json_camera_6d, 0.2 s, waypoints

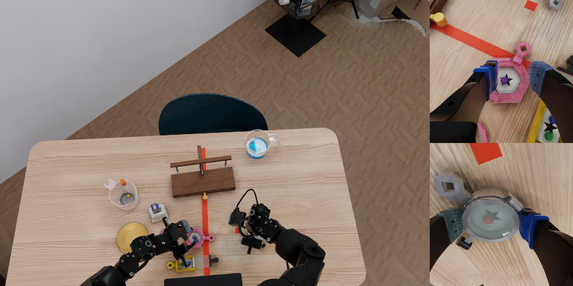R 136 303 1279, 9 47 88, 30 -86 42, 58. L -72 297 1220, 70 -7 71, 47 79 -39, 33. Camera 1299, -1 -44 -90
{"right": {"position": [0.136, 0.303, 1.279], "rotation": [-0.950, -0.223, 0.218, 0.297, -0.857, 0.421], "gripper": 0.058}, "left": {"position": [-0.072, 0.297, 1.220], "rotation": [0.534, -0.614, -0.581, 0.475, 0.787, -0.394], "gripper": 0.033}}

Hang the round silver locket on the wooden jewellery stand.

{"right": {"position": [0.136, 0.303, 1.279], "rotation": [-0.951, -0.222, 0.217, 0.296, -0.857, 0.421], "gripper": 0.017}, "left": {"position": [-0.072, 0.297, 1.220], "rotation": [0.536, -0.614, -0.580, 0.475, 0.787, -0.394], "gripper": 0.034}}
